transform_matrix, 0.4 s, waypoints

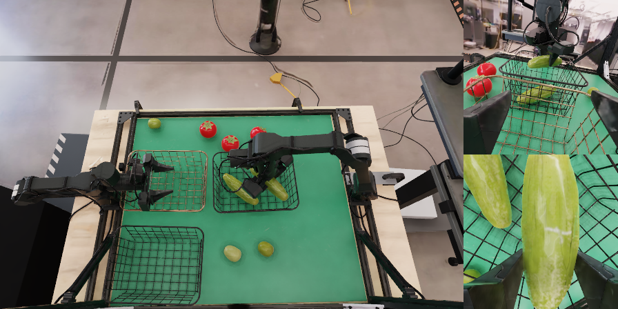R 16 -116 116, -8 -18 -98, 68 -73 8, 45. L 13 216 164, 5 -100 -7, -98 -6 17, 80. Camera -309 12 1033, 43 0 -90, -2 -100 -1
right matrix: 0.733 0.677 -0.075 0.016 0.658 -0.732 -0.176 -0.116 -0.174 0.080 -0.981 0.116; gripper: 0.045
left matrix: 0.169 -0.985 0.045 0.013 -0.064 -0.057 -0.996 0.216 0.983 0.166 -0.072 0.164; gripper: 0.080

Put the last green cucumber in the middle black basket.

right matrix: 0.733 0.678 -0.050 0.026 0.653 -0.722 -0.228 -0.109 -0.191 0.135 -0.972 0.067; gripper: 0.024
left matrix: 0.169 -0.985 0.046 0.013 -0.065 -0.057 -0.996 0.216 0.983 0.166 -0.074 0.164
